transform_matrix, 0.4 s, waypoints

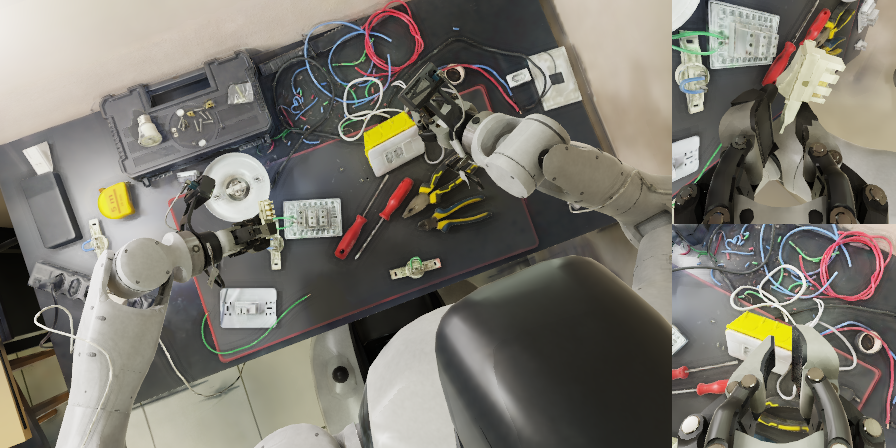R 443 -108 192, 63 33 -70, 48 -88 1, 13. L 336 212 153, 2 -76 -65, 4 -65 76, 14. Camera 250 111 1110, 6 -2 -100, -34 -94 0
right matrix: 0.615 0.478 0.627 0.443 0.343 -0.878 0.333 -0.108 0.710 0.011 -0.704 0.192; gripper: 0.013
left matrix: 0.999 0.035 0.016 0.336 0.035 -0.652 -0.758 0.212 -0.016 0.758 -0.653 0.153; gripper: 0.014

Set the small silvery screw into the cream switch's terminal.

right matrix: 0.591 0.661 0.463 0.425 0.521 -0.751 0.407 -0.037 0.616 0.000 -0.788 0.148; gripper: 0.012
left matrix: 0.987 0.159 0.021 0.368 0.087 -0.423 -0.902 0.228 -0.135 0.892 -0.431 0.167; gripper: 0.000
